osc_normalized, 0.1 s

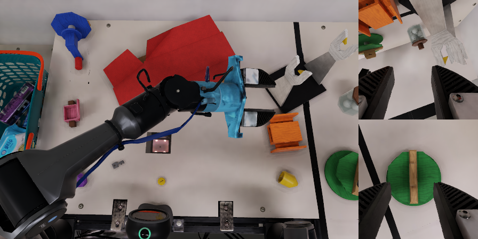R 128 -474 123, 47 -18 -86, -35 -94 1, 53. L 308 -220 181, 18 -87 -46, 94 2 34, 46. Camera 110 -32 700, 27 1 -96, 1 -100 -1

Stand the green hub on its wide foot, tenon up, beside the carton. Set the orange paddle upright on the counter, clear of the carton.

[0.000, 0.000, 0.000, 0.000, 0.000, 0.000, -0.11, -0.002, 0.000, -0.065, 0.016, 0.061, 0.022, 0.05]
